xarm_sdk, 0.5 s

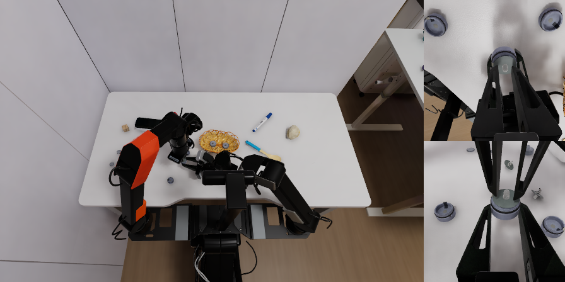R 230 143 54, 27 95 -16, 96 -27 0, 26. L 232 149 85, 0 0 -100, 88 -47 -1, 14. Camera -167 38 937, 49 -1 -87, 0 -100 1
right.set_servo_cartesian([230.0, 143.4, 53.8, 179.1, -80.9, 75.1])
right.set_gripper_position(231)
left.set_servo_cartesian([231.5, 149.4, 85.3, -179.7, 0.0, 62.1])
left.set_gripper_position(125)

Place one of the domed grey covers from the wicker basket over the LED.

right.set_servo_cartesian([230.0, 143.3, 53.6, 179.3, -80.8, 75.0])
right.set_gripper_position(4)
left.set_servo_cartesian([287.5, 84.3, 120.4, -187.1, 3.2, 71.5])
left.set_gripper_position(372)
